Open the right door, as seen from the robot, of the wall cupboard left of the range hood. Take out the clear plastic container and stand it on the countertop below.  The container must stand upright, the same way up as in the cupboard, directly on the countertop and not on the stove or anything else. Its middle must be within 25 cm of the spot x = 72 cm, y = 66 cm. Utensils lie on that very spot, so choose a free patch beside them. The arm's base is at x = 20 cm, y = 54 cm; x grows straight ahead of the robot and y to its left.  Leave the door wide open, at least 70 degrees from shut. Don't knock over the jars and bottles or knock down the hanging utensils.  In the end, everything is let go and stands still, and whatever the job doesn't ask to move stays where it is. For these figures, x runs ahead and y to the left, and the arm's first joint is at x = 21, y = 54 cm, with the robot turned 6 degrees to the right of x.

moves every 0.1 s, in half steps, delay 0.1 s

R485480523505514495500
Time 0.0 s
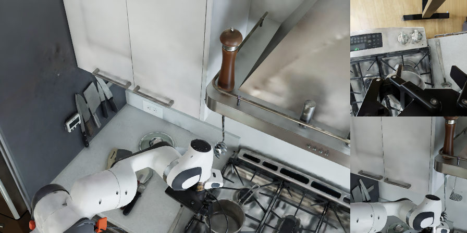C548 R509860452495599486424505565089e416765395

R467462546512526490500
R452442567518538485493
R442430579522544482493
R438428579523546480492
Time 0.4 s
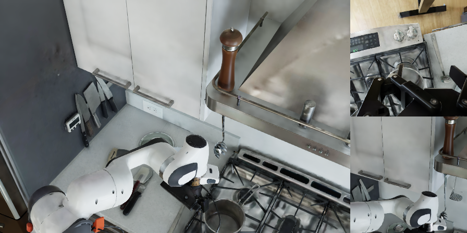C548 R505854460498600492434505575082e413765393

R437430574523548480500
R439434573525548481494
R439436573524548483500
R441438573524548483492
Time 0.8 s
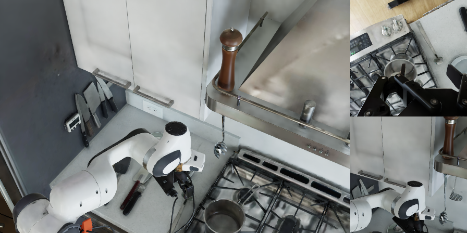C548 R498845471506600500450503587077e407765389

R441438573524548485500
R441436575528548486494
R441436575529548488500
R439434575534544493494
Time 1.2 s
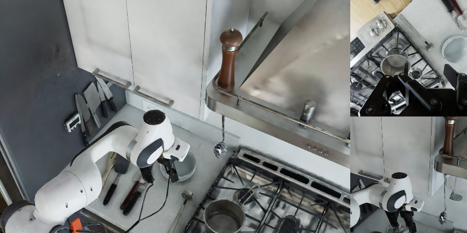C548 R489835483516598509471496596069e400766385

R439434575538542496500
R441434573541538501494
R443436573544534504500
R446440570546530506494
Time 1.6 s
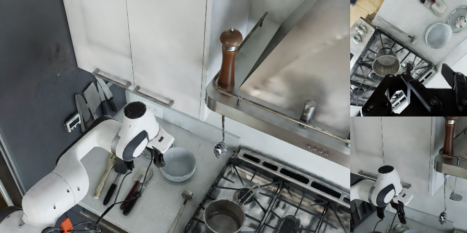C548 R480823496521594525491476597060e395767382

R447442566547526508500
R447444564549522511493
R447446562551520511500
R447446562550520513495
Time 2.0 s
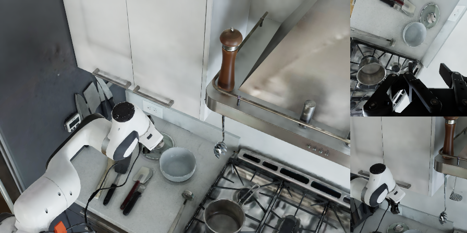C548 R473815506521588543501456590054e392768379

R448446560548520513500
R448446560548520513495
R448446560548518513500
R448446560550518513495
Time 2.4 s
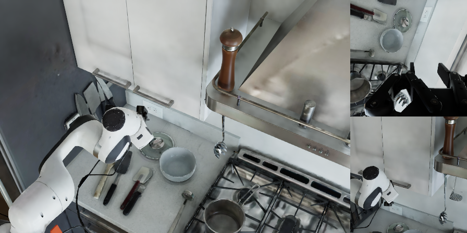C548 R466806516521576562511435576048e391769375

R450446561550518513500
R450446559550520513495
R450446559548520515500
R465462539534514512500
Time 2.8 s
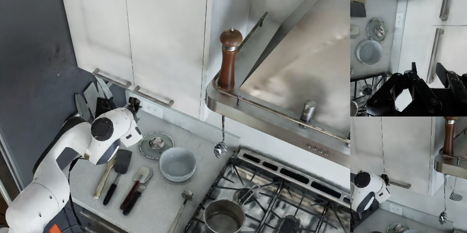C548 R459798526523559577520419556042e390770374

R481480522521508509500
R496492509509506506500
R501496504505504505500
R501498504505504505500
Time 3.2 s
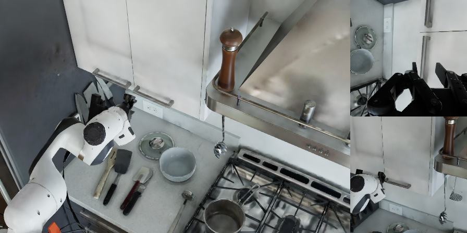C548 R455794530524552582524415547041e390770374

R501498504505504503500
R501498504
R499500504
R497500503
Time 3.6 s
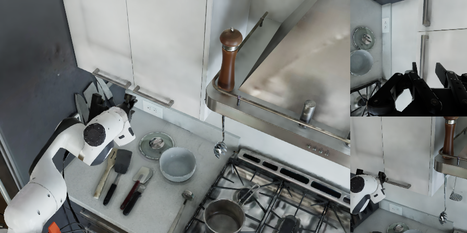C548 R456794530525551583526414545041e390770374

hold
hold
hold
hold
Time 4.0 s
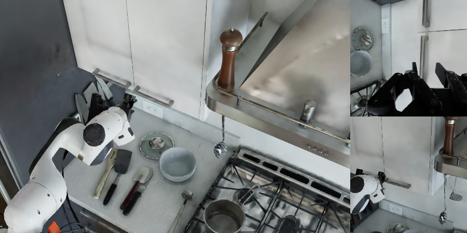C548 R455794530525550583526414544041e390770374

hold
R510512527
R519522553
R524530569
R528532586
R531530593
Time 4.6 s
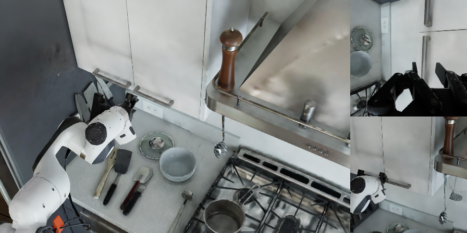C548 R457798535525550583526414544041e393768379

R529524590
R526514569
R524510558
R522506548
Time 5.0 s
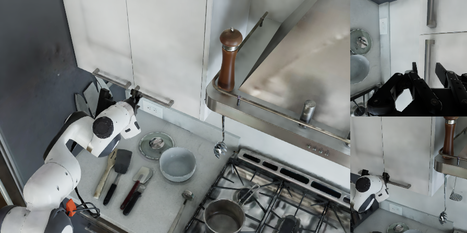C548 R460803546525551583528415544041e399766389

R519504543
R518504539
R517504534
R516502530
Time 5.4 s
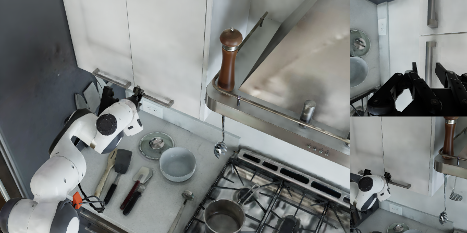C548 R461806551524550583529415544041e402765395

R514500528497498495500
R515500526497498495500
R515498526497498495500
R514498521
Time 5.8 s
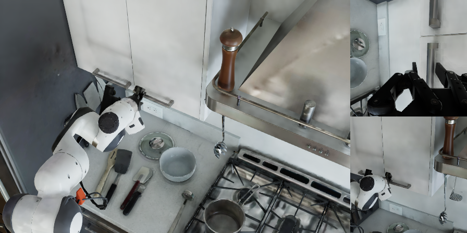C548 R462808554524551583528415544041e404765398

R513496517
R510492512
R508490510
R508490508
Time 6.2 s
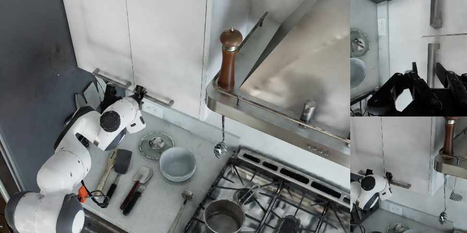C548 R463808555524551583528415545041e405766400

R509490506
R507494506
R505496503
hold
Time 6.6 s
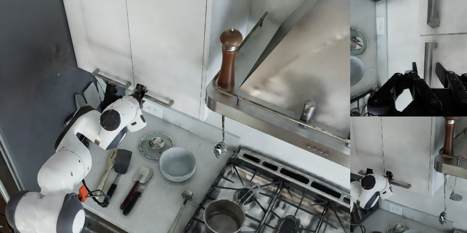C548 R464807556525551583527414544041e405766400

hold
hold
R496502499
R496502499
hold
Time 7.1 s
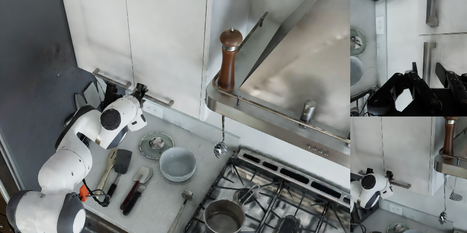C548 R464807556525551583526414545041e405766400

hold
hold
hold
R500500498500500500460
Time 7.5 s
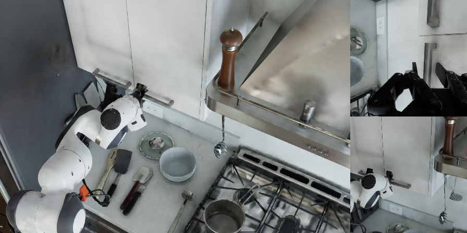C548 R464807556525551582526415545041e405766400

R500500498500500500460
R500500498500500500463
R500500498500500500473
R500500498500500500483
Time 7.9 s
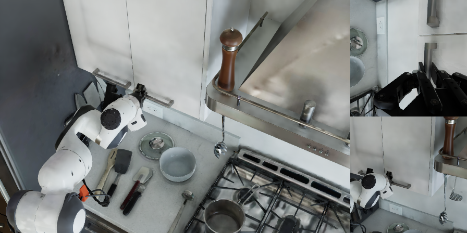C548 R464807556524551582526415545016e405766400

R500500498500500500485
R500500498500500500485
R500500498500500500485
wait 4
R493500478499494496490
R485500458497490493490
R479500430496482489490
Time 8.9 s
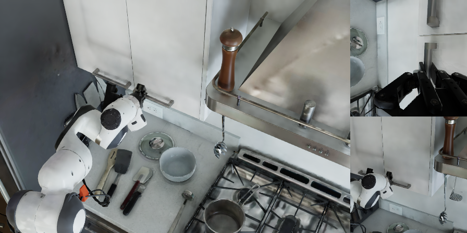C548 R463807556524551582526415545016e405766399

R474500404495478485490
R476500405495478485490
R482500394495478485490
R487500391498478483490
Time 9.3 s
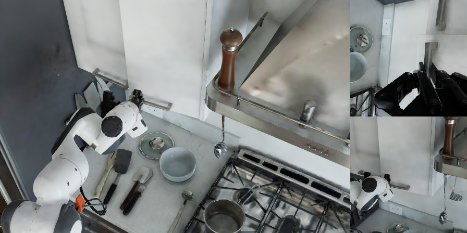C548 R460807545518553583516415550016e404766389

R491500392500478484490
R500500389502476482490
R506498387502476482490
R509498392503478484490
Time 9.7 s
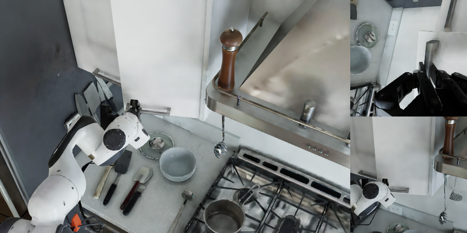C548 R459807533513553584505415553016e403767377

R518498391504478482490
R525498393506476483490
R528498402508478483490
R535498403508476483490
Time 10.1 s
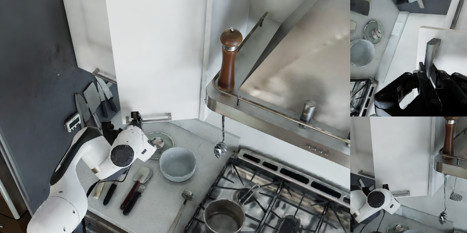C548 R462807517506552585491415553016e403772362

R541498407510476484490
R542498413510478484490
R549498417510478482490
R552498419510476482490
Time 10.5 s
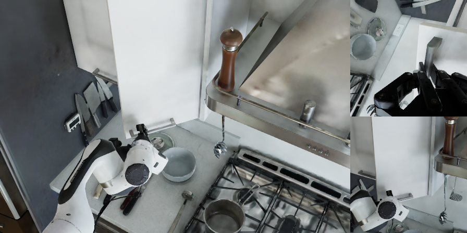C548 R469807504500549587480415548016e405777351

R551498427510476484490
R556498432512476484490
R556498441511476486490
R552498448511474488490
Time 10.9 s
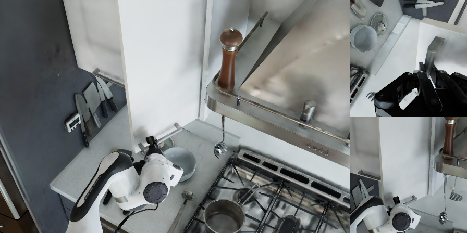C548 R478807493495545589469415542016e408781344

R534498465508480492490
R528498473508482492490
R523498478508484493490
R523498480508484493490
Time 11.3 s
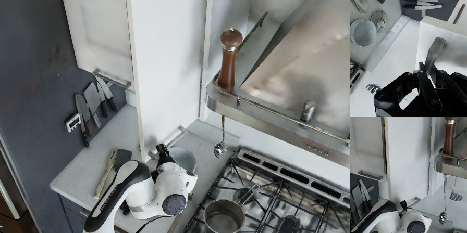C548 R485807488490543590464414537016e412783342

R523498480506484493490
R520500482506486493490
R518500483506488493490
R516500485505488495490
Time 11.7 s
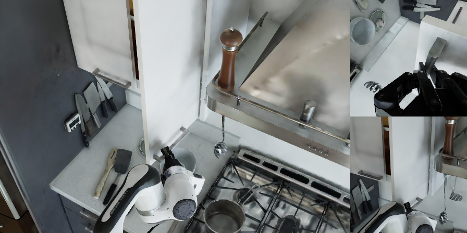C548 R489807486486540590461414532016e416784341

R516500485503490495490
R516500485503490495490
R513500487503490495490
R509500488503492495522
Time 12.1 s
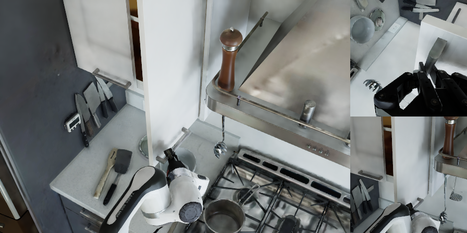C548 R491807484484539591459414530016e418784340

R505500489501492496522
R502500490501494496522
R503502495501496496512
R504508499
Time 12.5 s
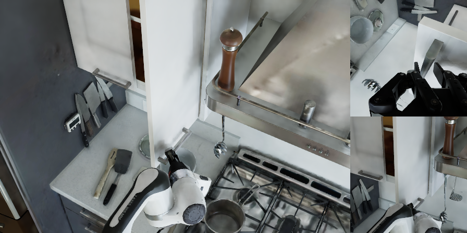C548 R491806483482538591458414528038e418785340

R504508501
R503508503
R503506505
R501504506
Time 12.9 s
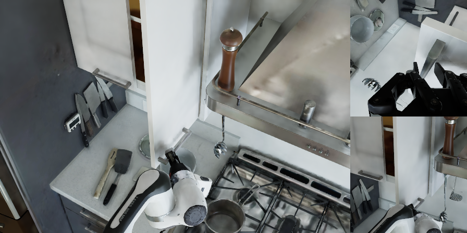C548 R491806482482538591457414528037e418785340

R501502506
R501502504
R503502503
R504500501
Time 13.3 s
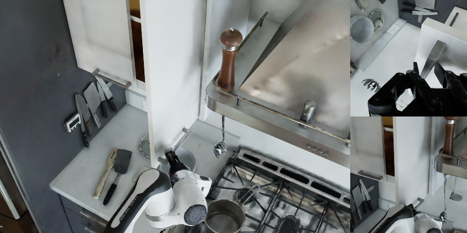C548 R491807483482539590457414528037e419785340

R504498501
R504498501
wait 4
R504488474498500500500
R506478446
R505476440
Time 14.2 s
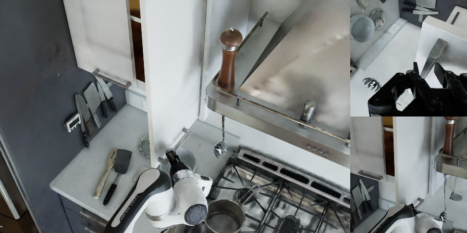C548 R492806482482539590456415528037e418785340

R490474422492498498500
R472474412484494497500
R461472407480494496500
R443466414474496490500
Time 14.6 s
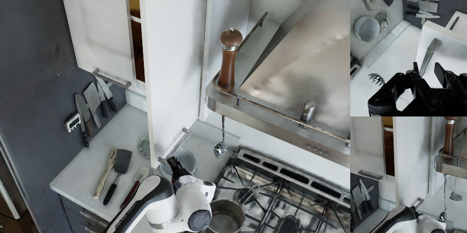C548 R493804472481543588453417530037e413786338

R431466423470496487500
R427470439468498487500
R421466468470504485500
R417464494471510481500
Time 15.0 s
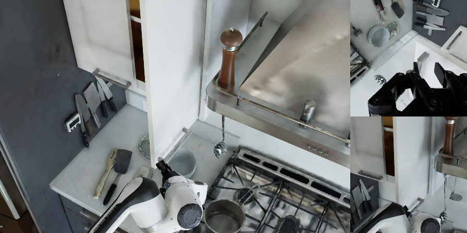C548 R483798461482557580444427540037e402788337

R413462512472512479500
R413464522474514480500
R416466527476516480500
R422466530478518481500
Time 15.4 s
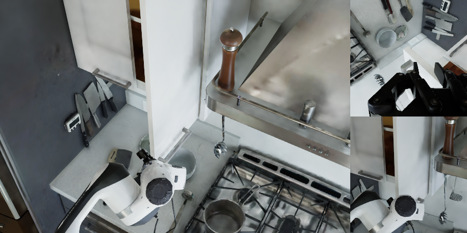C548 R473792465491567574439438549037e395787339

R442474520483516486500
R446472523483518484500
R447470527482518482500
R440464538478520479500
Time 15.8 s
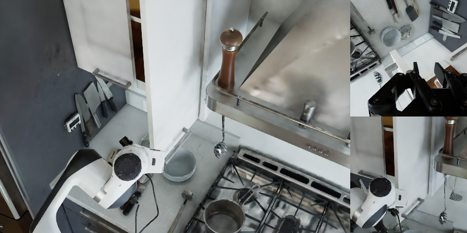C548 R462786471503574567436449558037e389786342

R455474529483516484500
R474480543482516482500
R493482558478518479500
R501482570476518476500
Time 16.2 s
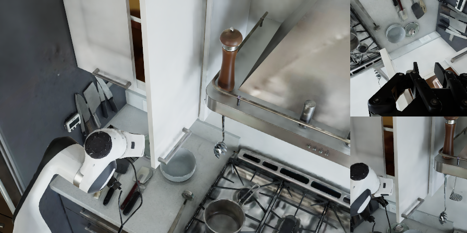C548 R455782477514578561434461565037e385783348

R512482585476518476500
R527484594479516475500
R538484598481516475500
R534486577486514481500
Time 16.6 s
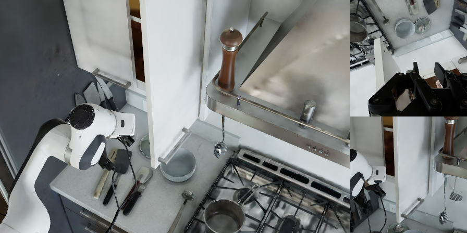C548 R455781487526581552434476571037e385778357

R534484579488514481500
R535482581486514479500
R535478592485514474500
R526482577490512479500
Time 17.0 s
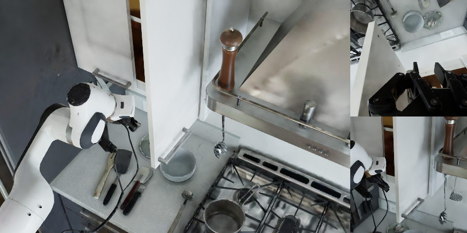C548 R460780498536582544435489575037e387772369

R529482582492512482500
R535480583494512482500
R540476591494514482500
R530480576497512487500
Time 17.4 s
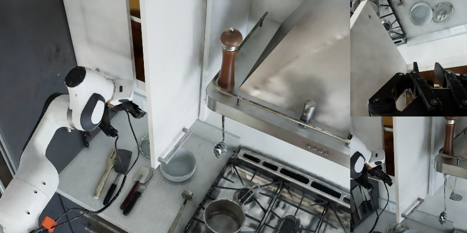C548 R464779509546581537437500578037e391768381

R534482577500514490500
R540480578502514492500
R545476584504516493500
R534480569503514497500
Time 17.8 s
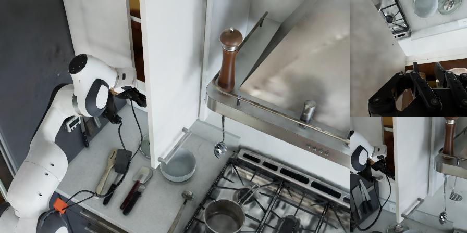C548 R471777522553578533441506581037e398766393

R536480571504514499500
R539478574506514499500
R541476576508516500500
R533480566508514500500
